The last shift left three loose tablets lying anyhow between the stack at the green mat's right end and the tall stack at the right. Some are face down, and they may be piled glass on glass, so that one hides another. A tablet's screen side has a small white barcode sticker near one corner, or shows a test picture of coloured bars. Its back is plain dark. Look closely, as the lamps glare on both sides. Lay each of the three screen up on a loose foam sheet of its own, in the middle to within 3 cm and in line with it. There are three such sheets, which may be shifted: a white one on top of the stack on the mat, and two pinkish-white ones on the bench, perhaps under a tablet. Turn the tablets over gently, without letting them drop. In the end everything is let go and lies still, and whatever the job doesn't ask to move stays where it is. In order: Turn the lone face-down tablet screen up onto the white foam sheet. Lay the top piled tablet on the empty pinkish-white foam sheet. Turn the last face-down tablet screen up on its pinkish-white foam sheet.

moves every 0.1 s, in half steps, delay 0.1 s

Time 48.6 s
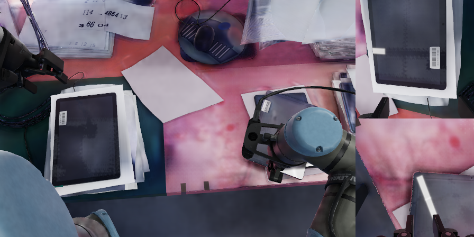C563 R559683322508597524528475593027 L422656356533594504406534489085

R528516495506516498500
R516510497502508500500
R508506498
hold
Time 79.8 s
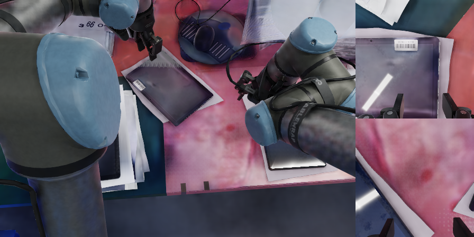C563 R551685360482598507411481541074 L474684405506600494431508572051

R602508453496468504500
R597506449498468504500
R591506446498468506500
R583506444500470508500
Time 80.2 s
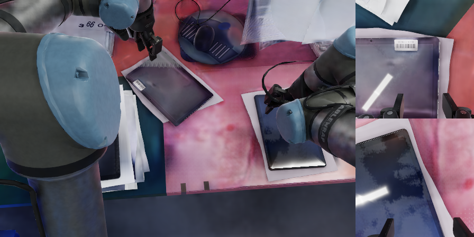C563 R569686352479598501405479522074 L474684405506600494431508572051

R577506444500470508500
R569504443502472508500
R561504447502474510500
R553504449504476510500
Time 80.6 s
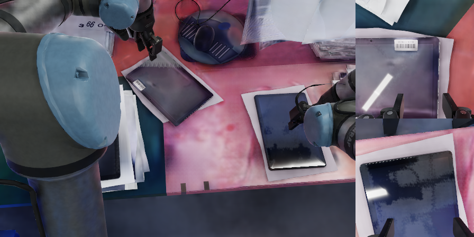C563 R583687342474597497403474504074 L474684405506600494431508572051

R544504452504480510500
R536502456504482508500
R530502461504484506500
R524500469504486506500
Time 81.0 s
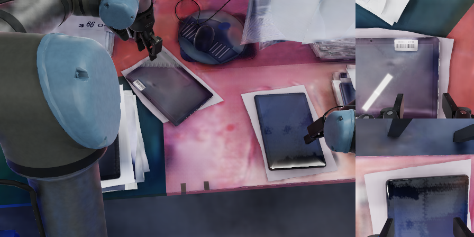C563 R591688334469595495405469492074 L474684405506600494431508572051

R517500477504492504500
R509500486
R502500492
hold
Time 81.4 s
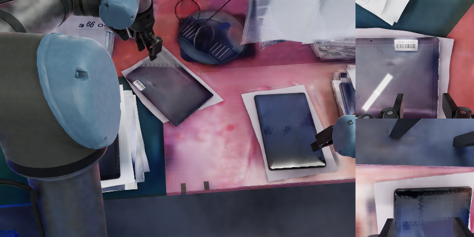C563 R594688330467594495407467486074 L474684405506600494431508572051

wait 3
L506500498500498500500
L522502493500494498500
L547506486502490496500
L573508478504484494500
L596506469506480492500
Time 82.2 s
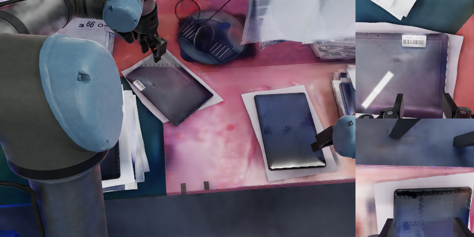C563 R594688330467594495407467486074 L479685403507600495428509569051

L614506458506476490500
L629506446505474488500
L639508433503470486500
L646506421503468484500
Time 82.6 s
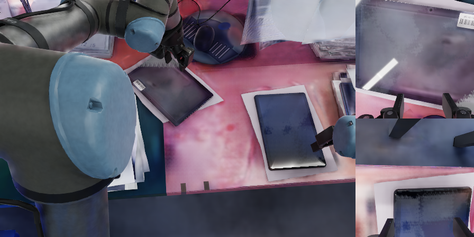C563 R594688330467594495407467486074 L499686395514599499419511558051

L649506407501466482500
L649502397499466482500
L646500385495466480500
L638498379493468478500
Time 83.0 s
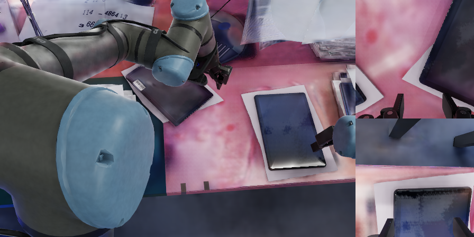C563 R594688330467594495407467486074 L525688378524597503410521539051

L628496372491470478500
L619496370489472477500
L606494371487474479500
L590492374487476481500
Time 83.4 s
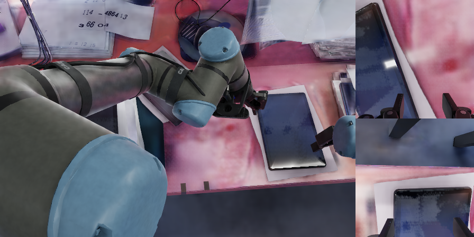C563 R594688330467594495407467486074 L548688356536593503409535520051

L576490386487480483500
L561490397487482485500
L548492414489486487500
L535494436492490492500
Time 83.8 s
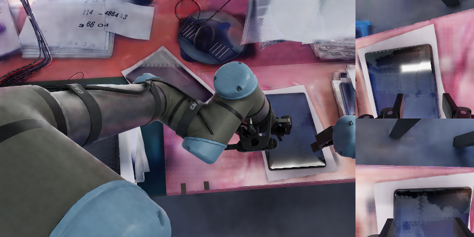C563 R594688330467594495407467486074 L561687335545589501411545505051

L522494459496496496500
L511496483
L504496494
hold
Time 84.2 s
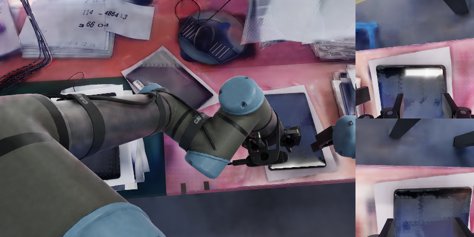C563 R594688330467594495407467486074 L564686329547588500412547501051

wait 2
R500510494500498500500 L502508492
R500518490 L503516488
R501524486 L503522484500498500500
R501520488 L501522486
R501518488 L501520486
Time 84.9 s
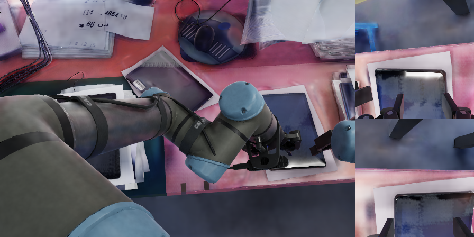C563 R594690328467594495407467486074 L565688327548588500412548501051

R500516490 L501518488
R500516490 L500518490
R500514492 L500516492
R500512494 L500514492
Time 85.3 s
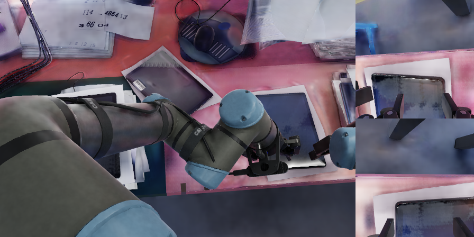C563 R594693326467594495407467486074 L565691325548588500412548500051

R500512496 L500512494
R500512498 L500512496
R500512498 L500514498
R500510500 L500512498
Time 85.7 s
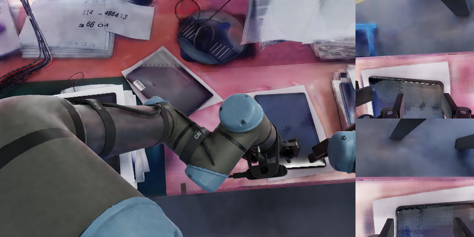C563 R594695325467594495407467486074 L565693324548588500412548500051

R500510500 L500512498
R500508500 L500510498
R500508498 L500510498
R500506500 L498508498
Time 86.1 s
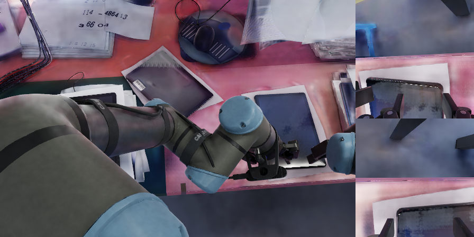C563 R594697325467594495407467486074 L566694324548588500412548500051

R500508500500498500500 L498508498
R500506500 L500508498
R500506500 L500508500
R500506500 L500508500
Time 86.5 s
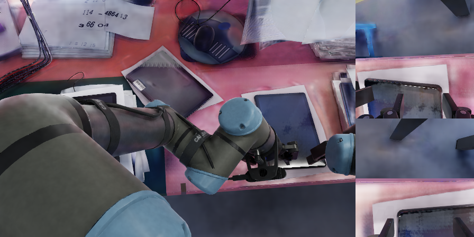C563 R594698325467594495407467485074 L565696323548588500412548500051

R500508500 L500508500
R500506500 L500506500
R500504500 L500506500
R500504500 L500506500
